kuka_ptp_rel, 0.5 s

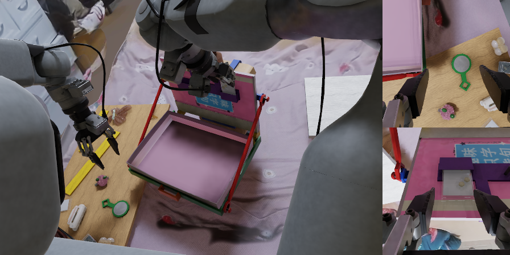R joints -113 -76 86 89 8 2 -70, 583 -56 348, 48 -18 -86, 34 94 0, 48. L joints 104 63 -37 -90 -67 -18 66, 401 268 235, -28 -20 -94, -92 33 20, 57. Camera 1 -193 860, 61 29 -74, 19 -96 -22

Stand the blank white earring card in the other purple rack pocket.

R: PTP_REL {A1 6.30, A2 8.54, A3 -3.29, A4 11.22, A5 -0.15, A6 -0.64, A7 1.41}
R: GRIP(48.4)
L: PTP_REL {A1 -2.77, A2 -0.95, A3 7.48, A4 -5.75, A5 3.84, A6 7.85, A7 -9.25}
